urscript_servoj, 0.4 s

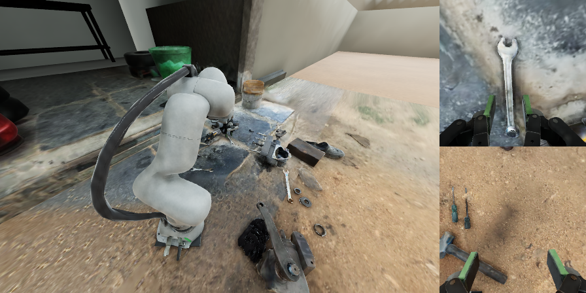R joints -9 -58 -30 -150 -12 121 -27, 302 -493 403, 46 0 -89, 1 -100 0, 90. L joints 67 34 6 -101 -13 137 153, 224 895 79, 11 2 -99, -93 -34 -11, 41. Camera 151 81 714, 0 73 -69, 100 0 0
servoj([-0.1622, -1.0069, -0.5186, -2.6238, -0.2151, 2.1033, -0.4658]) # right
rq_move(1) # right
servoj([1.1653, 0.5906, 0.0969, -1.7714, -0.2315, 2.3953, 2.6724]) # left
rq_move(140) # left

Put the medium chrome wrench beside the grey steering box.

servoj([1.1987, 0.6181, 0.0574, -1.8002, -0.2395, 2.4903, 2.6676]) # left
rq_move(139) # left
